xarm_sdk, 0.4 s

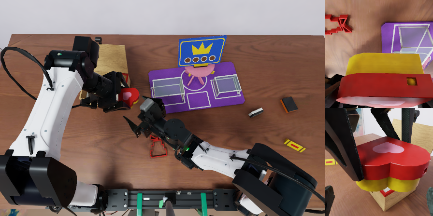R 291 119 186, 63 77 -13, 77 -64 -2, 91. L 319 151 210, 5 -51 -86, 100 10 -1, 68. Camera 67 36 793, 35 -1 -94, 0 -100 1
right.set_servo_cartesian([291.4, 119.3, 185.8, -171.5, -82.6, 42.0])
right.set_gripper_position(816)
left.set_servo_cartesian([319.2, 150.9, 210.3, -179.6, 30.6, 95.9])
left.set_gripper_position(612)

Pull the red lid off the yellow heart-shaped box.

right.set_servo_cartesian([309.8, 133.2, 183.7, -174.2, -82.3, 44.3])
right.set_gripper_position(823)
left.set_servo_cartesian([319.2, 150.9, 210.4, -179.6, 30.6, 95.9])
left.set_gripper_position(244)
